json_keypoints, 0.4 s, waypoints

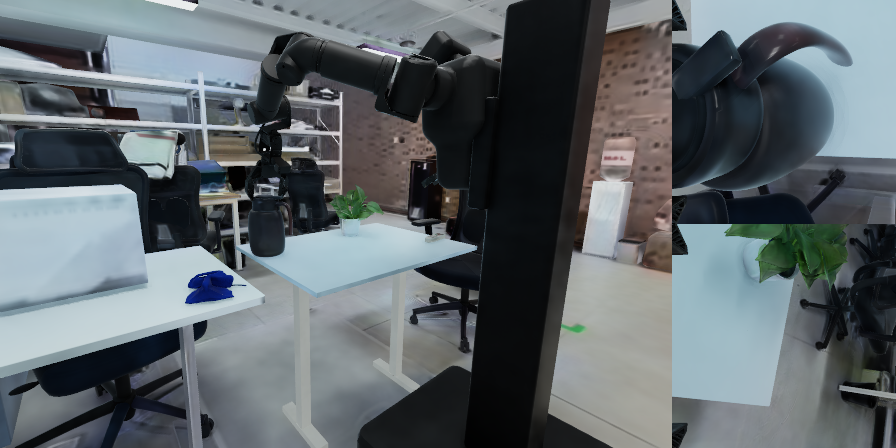R 376 -332 220, 80 21 -56, 26 -96 2, 108. L 564 349 179, 30 -1 -96, 3 100 0, 108. Camera -569 879 354, 78 -59 -20, -60 -80 0
{"right": {"points": [280.3, -357.5, 287.7, 359.2, -270.7, 218.8, 393.0, -394.2, 221.0]}, "left": {"points": [528.7, 350.5, 293.8, 566.3, 413.1, 179.0, 562.1, 285.1, 179.3]}}

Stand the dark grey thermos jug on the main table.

{"left": {"points": [527.6, 351.3, 272.0, 564.4, 399.4, 157.3, 560.8, 301.2, 157.1]}}
